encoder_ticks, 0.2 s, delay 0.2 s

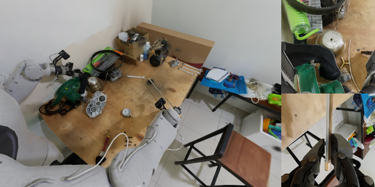R joints -17 -40 -1 -50 -71 -15 9, 632 -470 86, 72 -4 -70, 65 -31 69, 10. L joints 89 -85 -93 -126 77 -7 -63, 460 234 222, 81 -15 -56, -17 -99 1, 121. Camera 190 -482 770, 50 34 -79, 56 -83 0
1854,1589,2038,1479,1240,1878,2150,10,3059,1084,992,610,2929,1967,1333,121

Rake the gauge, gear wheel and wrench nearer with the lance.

1833,1457,2067,1624,1289,1918,2217,0,3059,1084,992,610,2929,1967,1333,121
